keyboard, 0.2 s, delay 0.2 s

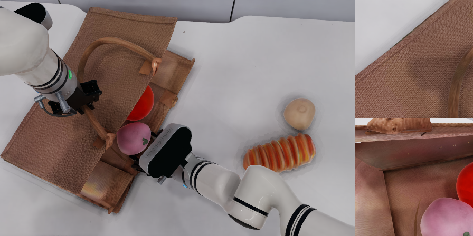R -65 908 229, -55 72 43, 61 0 79, 55. L -168 778 275, 9 99 9, 89 -12 43, 13. Camera 937, 0 95 31, 100 0 0

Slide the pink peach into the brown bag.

R> a3 r3 s3 e1 L> d1 x13
